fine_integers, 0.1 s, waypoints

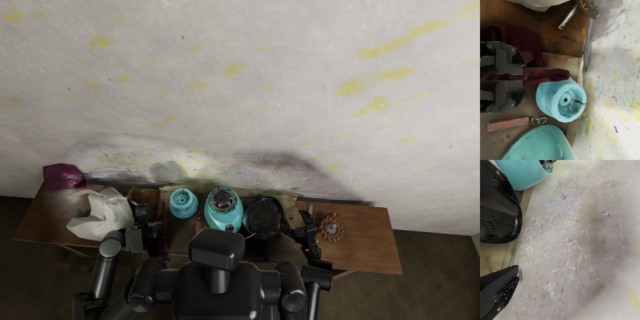R 373 -323 188, 92 28 -26, 28 -96 -1, 82. L 310 319 165, 54 -7 -84, 6 -99 12, 9. Camera -85 -45 1393, 53 -2 -85, 1 -100 2
37347,-32293,18786,-23350,-3282,-17854,8240,30969,31860,16514,29151,1427,8466,916

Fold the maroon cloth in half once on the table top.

37347,-32292,18786,-23350,-3282,-17854,8240,30916,33910,16712,28861,2334,8408,0
